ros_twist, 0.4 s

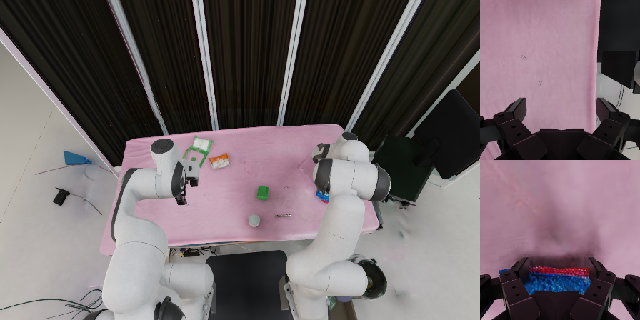R 549 -491 21, -3 -1 -100, -21 -98 2, 70. L 334 247 309, 1 -1 -100, -100 -2 -1, 85. Camera -132 21 1235, 55 -1 -83, -4 -100 -2

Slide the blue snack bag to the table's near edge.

right_twist: {linear: {x: -0.122, y: -0.006, z: 0.001}, angular: {x: 0.00, y: -0.01, z: -0.53}}
right_gripper: {position: 0.070}
left_twist: {linear: {x: 0.000, y: 0.000, z: 0.000}, angular: {x: 0.00, y: 0.00, z: 0.00}}
left_gripper: {position: 0.085}
